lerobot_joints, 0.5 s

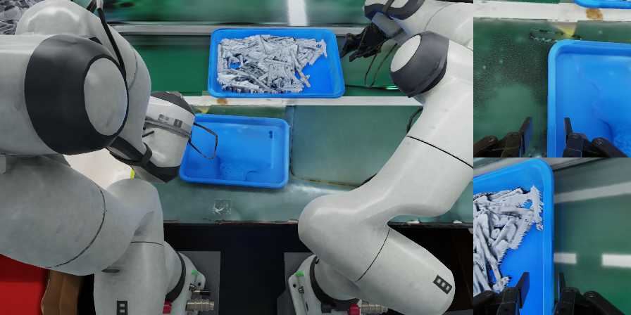R joints -35 56 23 -75 8 131 -25, 750 -356 56, 21 38 -90, 0 -92 -39, 38. L joints -81 -8 75 -163 -78 179 75, 385 203 76, 31 -19 -93, -7 -98 17, 40. Camera -119 16 923, 47 1 -88, 1 -100 -1
{"right_j1.pos": -35.4, "right_j2.pos": 56.3, "right_j3.pos": 23.4, "right_j4.pos": -75.0, "right_j5.pos": 8.4, "right_j6.pos": 130.8, "right_j7.pos": -25.5, "right_grip.pos": 43, "left_j1.pos": -81.0, "left_j2.pos": -7.9, "left_j3.pos": 74.7, "left_j4.pos": -163.3, "left_j5.pos": -77.6, "left_j6.pos": 178.5, "left_j7.pos": 74.9, "left_grip.pos": 45}

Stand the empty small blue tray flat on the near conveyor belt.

{"right_j1.pos": -35.4, "right_j2.pos": 56.3, "right_j3.pos": 23.4, "right_j4.pos": -75.0, "right_j5.pos": 8.4, "right_j6.pos": 130.8, "right_j7.pos": -25.5, "right_grip.pos": 43, "left_j1.pos": -124.8, "left_j2.pos": -14.8, "left_j3.pos": 118.3, "left_j4.pos": -153.6, "left_j5.pos": -107.4, "left_j6.pos": 183.4, "left_j7.pos": 107.0, "left_grip.pos": 46}
